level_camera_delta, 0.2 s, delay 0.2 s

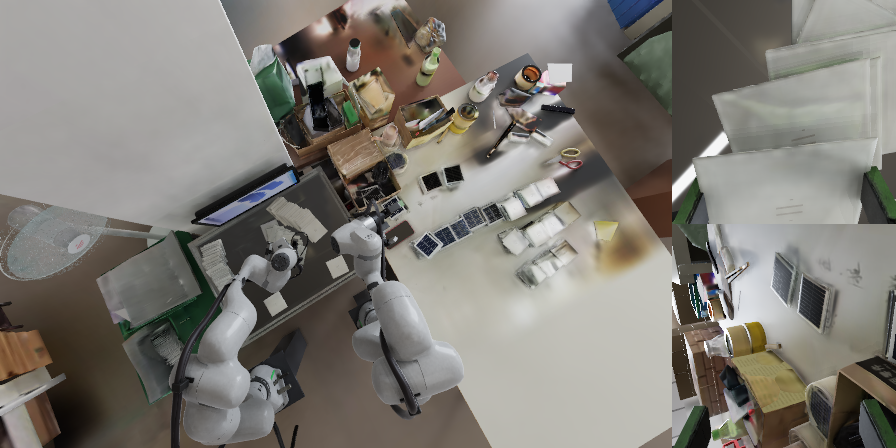R 248 1082 224, 75 45 49, -38 89 -24, 91. L -209 1327 43, -1 99 12, 18 -12 98, 89. Camera 1364, 0 99 14, 100 0 0

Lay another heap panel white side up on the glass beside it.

L503502438494537495480
